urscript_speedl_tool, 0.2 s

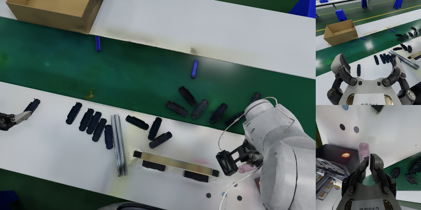R 298 923 181, 8 97 -23, -32 24 92, 2. L -397 726 321, 57 26 78, 81 1 -59, 126. Camera 975, 0 92 38, 100 0 0

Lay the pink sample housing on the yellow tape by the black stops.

speedl(in_tool([0.131, 0.043, -0.009, -0.18, 0.12, 0.54]), a=5) # right
rq_move(255) # right
speedl(in_tool([0.000, 0.000, 0.000, 0.00, 0.00, 0.00]), a=5) # left
rq_move(0) # left
